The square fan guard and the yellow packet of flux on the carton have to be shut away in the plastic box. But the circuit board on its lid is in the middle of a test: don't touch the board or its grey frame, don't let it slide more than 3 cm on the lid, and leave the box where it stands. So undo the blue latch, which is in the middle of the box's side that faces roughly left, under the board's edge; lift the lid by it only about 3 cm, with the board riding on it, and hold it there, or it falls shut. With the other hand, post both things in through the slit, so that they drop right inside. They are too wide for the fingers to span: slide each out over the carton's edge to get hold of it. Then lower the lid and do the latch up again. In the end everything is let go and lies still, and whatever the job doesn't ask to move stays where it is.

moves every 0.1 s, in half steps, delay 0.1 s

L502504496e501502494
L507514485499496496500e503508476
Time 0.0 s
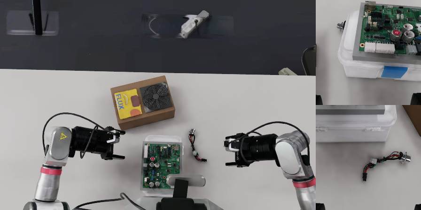C569 R559763304436577508508496600088e613729238 L459765310582557499502495400088e402737246

L513528469500490490500e509516450
L516538455499486488500e515520427
L516542445501482487500e520520409
L515540441501476487500e527514394
L512538436501470487500e532504384
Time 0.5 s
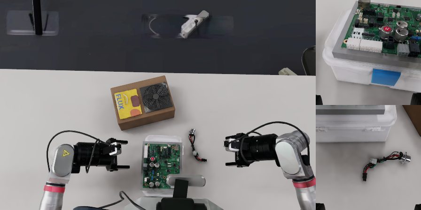C569 R559763304436577508508496600088e613729238 L463773301587549510513496401088e406740230

L505532436502468489500e537492377
L496526437500464493500e544482380
L486520444501462497500e547472385
L479514449501464502500e548464397
L477510455501468504500e547460412
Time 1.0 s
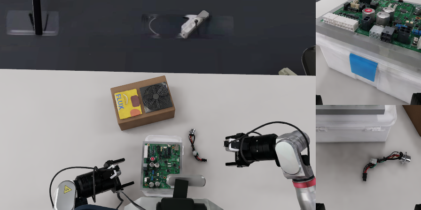C569 R559763304436577508508496600088e613729238 L462780286582543538543497410088e416737201

L475506464502472506500e542462430
L479502473502478506500e533468449
L486500483499486503500e518480470
L494500495e508492490
hold
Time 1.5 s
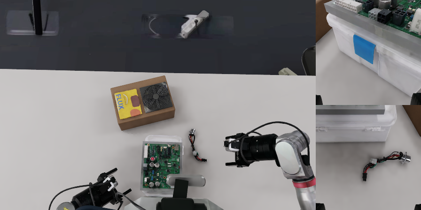C569 R559763304436577508508496600088e613729238 L458781279572545553559500420088e424729186

hold
hold
hold
L506508505500500500460
L515514511500500500460
Re522470500 L514512510500500500469
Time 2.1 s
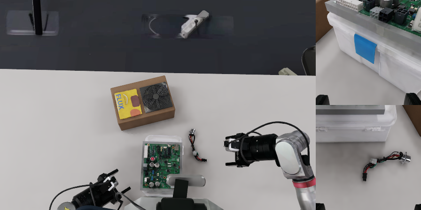C569 R559763304436577508508496600088e613729238 L458782280571545553560500420064e424730187

Re528460498 L515512511500500500488e481500511
R502504496 L518516512e476502514
L515512507
Re524460500 L514512510
Re531448503 L516516513
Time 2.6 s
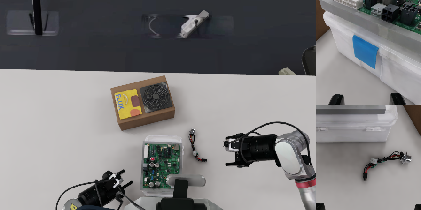C569 R559763304436577508508496600088e616725238 L462785283571545554560500420044e422731189

R503502498 L514512510
L514512510e487506513
Re521458502 L518516512e487508516
Re525450505 L516512509
R503502498 L514512510
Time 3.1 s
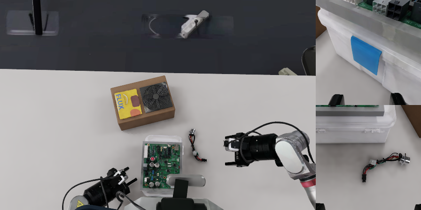C569 R559762304436577508507496600088e620718239 L466788286571545554560500420044e421734193

L516514513
L515510511
Re513468505 L517510510
Re512468504 L519514514e491510518
L517512510e487506516
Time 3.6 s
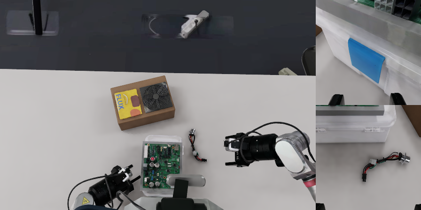C569 R559763304436577508508496600088e622714239 L470791289571545554560500420044e422737196

L515508507
L517508508
L517506508
L519502506
Re507484503 L511500509
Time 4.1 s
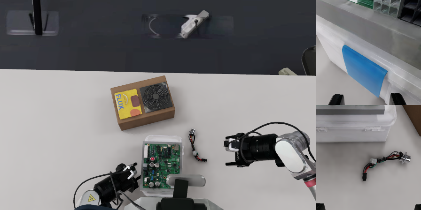C569 R559763304436577508508496600088e623712239 L474793291571546553560500420044e421739199

Re505484504 L505498511
L503498512e484502516
L502500511e484502516
L496502505
L492500503
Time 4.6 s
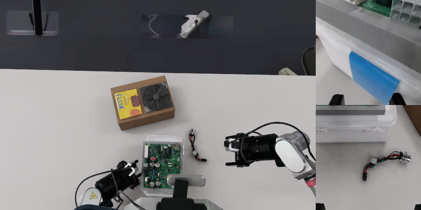C569 R559763304436577508508496600088e623710240 L474793294571545554560500420043e420739201

L484500501
L478498500
L492508506
L510516510
L517516510
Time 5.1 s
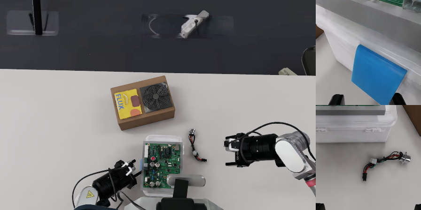C569 R559763304436577508508496600088e623710240 L472794295571545553560500420043e419739202

L501502504
L483492500
L480488499
L483488500
L484486499
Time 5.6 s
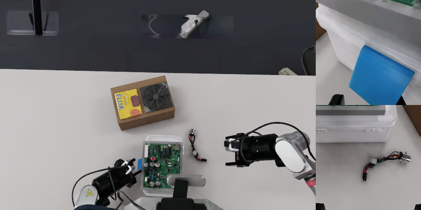C569 R559763304436577508508496600088e623710240 L471793296571545553560500420043e418740203

L484484499
L487484499
L489484498
L490482500
L492482498
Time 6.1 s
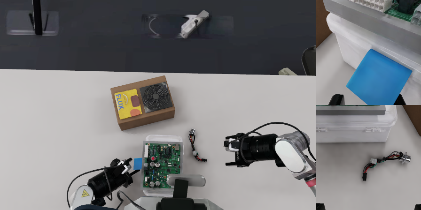C569 R559763304436577508508496600088e623710240 L468789295571545553560500420043e416737202

L489486495
L486490490
L481492486
L479492483
L478492481
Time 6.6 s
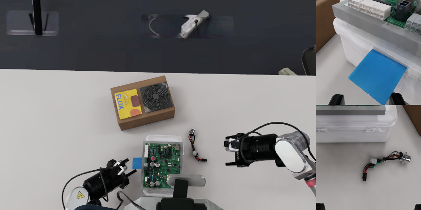C569 R559763304436577508508496600088e623710240 L464786294571545554560500420043e414735200

L485496486
L491488497498508504500
L493478505497514507500
L492474510500514507500
L493474507497514507500
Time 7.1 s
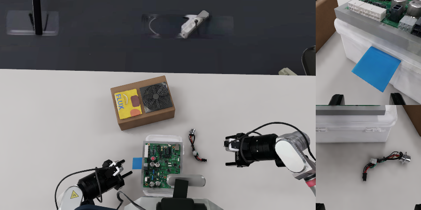C569 R559763304436577508508496600088e623710240 L461782292573548549555500417043e409732200

L495484503498510504500
L495484506501510504500
L493480507497512507500
L492472510498514508500
L493474507500516507500
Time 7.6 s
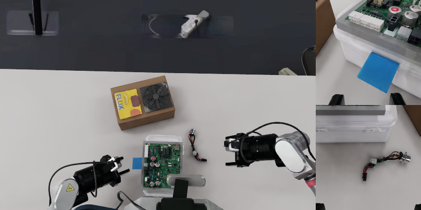C569 R559763304436577508508496600088e623710240 L459777294575552540547501412043e402729207

L495484503499510503500
R484480499500500493500 L491472508497514507515
R469458497498500487500 L487456513495524513515
R462448497500498486500 L485446520497530514525
R463450496500496483500 L484446519497530514518
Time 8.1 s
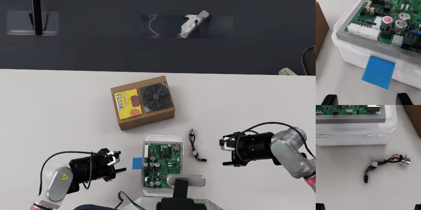C569 R555757304441580507508497600088e624706244 L457768296576559526531501405061e393724217

R463450496500496483500 L481448518496528515522
R463448499501498484500 L481448518495528513515
R478470500502498492500e495470532 L489470512498516508508
R496490501e501478512 L497490507
R503500501
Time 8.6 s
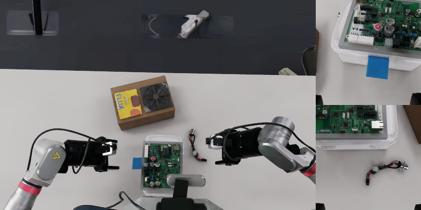C569 R547747303450586506506496600088e623699253 L454757300574567509511500401087e386716233

hold
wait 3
L497502507500498500500e501504502
L492508527501492502500e506514508
L486514553502482503500e513526515
L482518576504474502500e521538524
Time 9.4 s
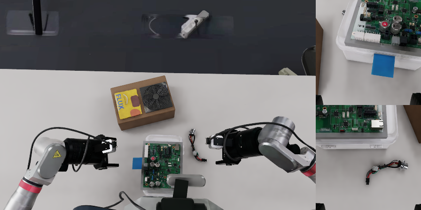C569 R547747303450586506506496600088e623698253 L452759304572568512516501401087e387718235

L481522596506470501500e530548533
L482524612503464501500e539554546
L487526623502460499500e547556558
L497526626499460498500e558554567
L512528627495460496500e569550579
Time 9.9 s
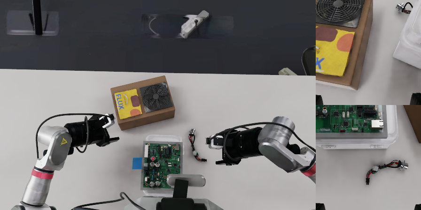C569 R547747303450586506506497600088e623698253 L447766332563569536547503412087e397730246

L530526625494462495500e578542585
L548524620491464494500e587532588
L568520613489468495500e595518590
L589514601491474497500e600506589
L604504588490478500500e603494582
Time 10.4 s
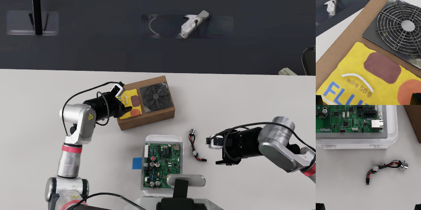C569 R547747303450586506506497600088e623698253 L457773363549572550574495433087e419738268

L611496574492482503500e604482577
L617486561493486505500e601474566
L612482547495490506500e594466556
L605476537497494509500e587464545
L592474524498494508500e574466534
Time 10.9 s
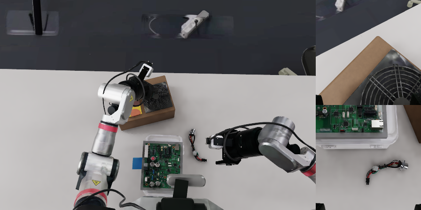C569 R547747303450586506506497600088e623698253 L484771380537577552584495446087e443733286

L578474515500496507500e559470523
L556482508502498506500e543478514
L534490503e526488506
L513498501e509494503
L504502499
